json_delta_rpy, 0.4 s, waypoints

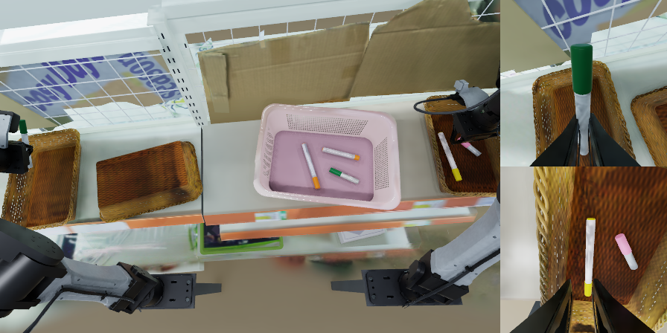R 339 -466 85, 0 2 -100, 10 -99 -2, 23. L 324 595 175, 63 13 -77, -5 -98 -20, 12. Camera 10 11 760, 38 6 -92, -2 -100 -7

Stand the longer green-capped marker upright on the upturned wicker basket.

{"right": {"position": {"x": 0.3, "y": -8.6, "z": -6.4}, "rotation": {"roll": -0.4, "pitch": 0.9, "yaw": -0.7}, "grip": 0.25}, "left": {"position": {"x": 11.7, "y": -57.4, "z": 10.6}, "rotation": {"roll": -10.3, "pitch": -20.1, "yaw": 0.3}, "grip": 0.00}}
